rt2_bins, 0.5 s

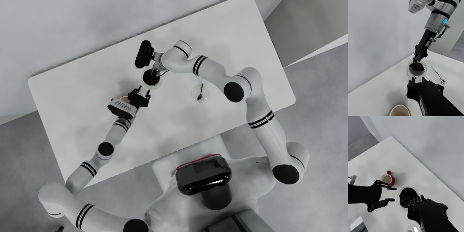R 484 -22 207, 21 22 -95, 72 -69 0, 7. L 417 60 194, 51 -60 -62, -76 -64 -1, 32. Camera 229 9 1301, 4 -2 -100, -42 -91 0

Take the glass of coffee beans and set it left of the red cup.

0 128 128 128 128 128 128 255 128 128 127 128 129 128 255
